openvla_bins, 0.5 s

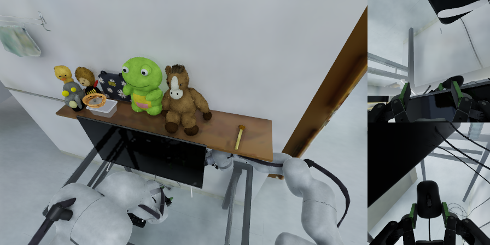R 5 315 1251, -89 43 16, -20 -68 71, 50. L -100 425 1103, 45 21 87, -66 -58 48, 78. Camera 1141, -3 -70 -71

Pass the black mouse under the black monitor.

128 128 128 128 128 128 31 113 122 145 125 118 108 228
